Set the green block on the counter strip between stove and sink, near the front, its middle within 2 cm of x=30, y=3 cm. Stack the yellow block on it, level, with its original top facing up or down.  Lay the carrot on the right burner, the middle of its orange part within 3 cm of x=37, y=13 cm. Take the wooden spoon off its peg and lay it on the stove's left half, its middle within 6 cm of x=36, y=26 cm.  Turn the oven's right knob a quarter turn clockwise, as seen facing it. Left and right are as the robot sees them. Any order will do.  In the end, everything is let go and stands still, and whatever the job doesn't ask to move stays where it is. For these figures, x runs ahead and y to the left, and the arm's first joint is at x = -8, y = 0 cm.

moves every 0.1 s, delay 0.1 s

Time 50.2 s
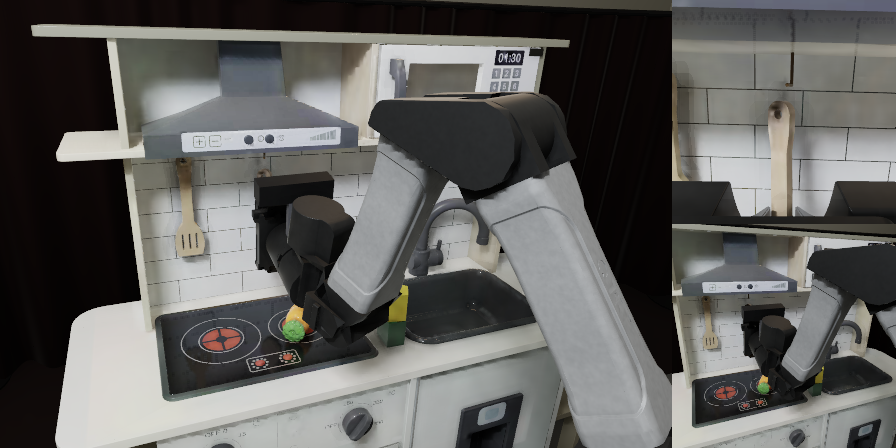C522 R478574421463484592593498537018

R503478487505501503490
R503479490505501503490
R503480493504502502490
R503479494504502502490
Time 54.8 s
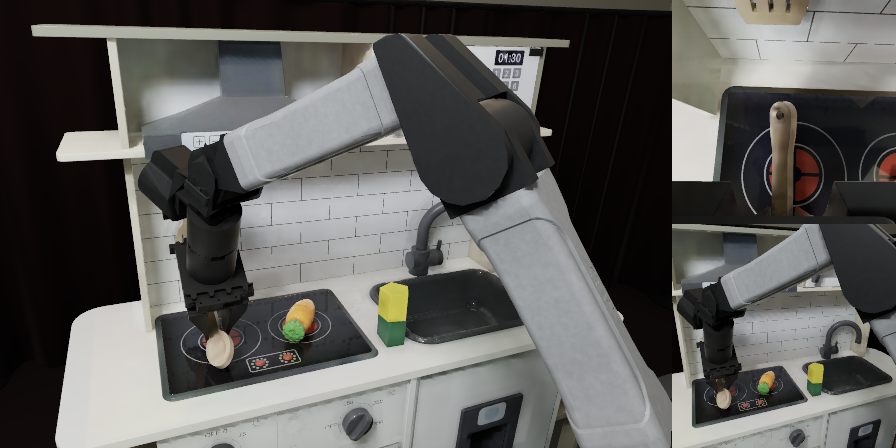C522 R465598386481587546592499539018

R501513497495502499490
R501513498495502498490
R501513498495502498490
R502512498496501498490
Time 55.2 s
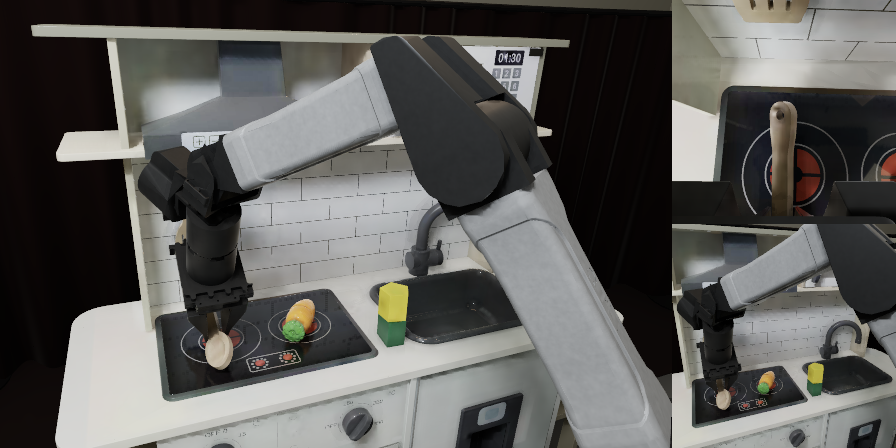C522 R464599386481587545592500539018

R503509497497501499490
R502504498
R501502498
R501502498
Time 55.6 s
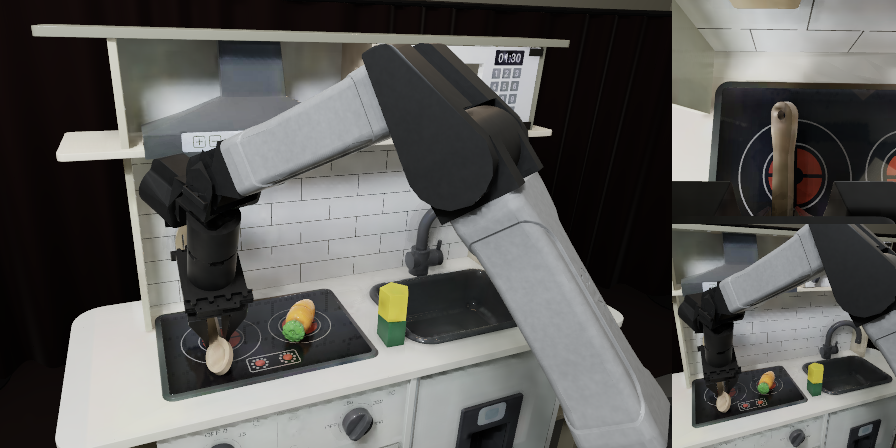C522 R465601386482589543593500538018

R501502499
R501502499
R502502499
R501502499
R501502499
R501502499
R501502499
R501502499
R501500499500500499514
R502498499500500499514
R502498499500500499528
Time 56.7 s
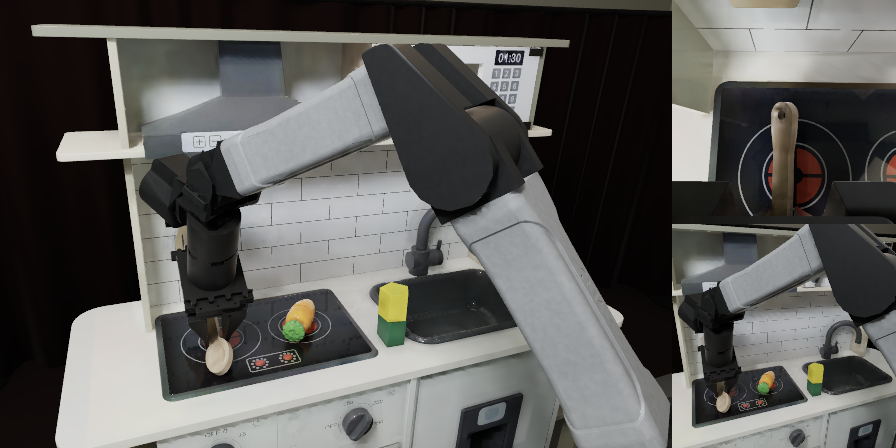C522 R465601386483589543593500537026

R500497501500500500513
R499497501500500501508
R498496502
R497496502
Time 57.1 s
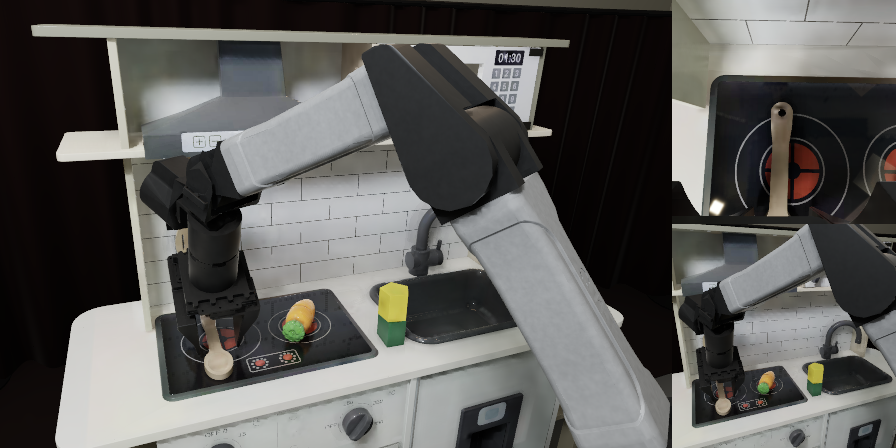C522 R466602385484590541593499538046

R497496502
R497496502
R501486496504499498500
R505476490507498496500
R515471484512497491500
R522466477517495487500
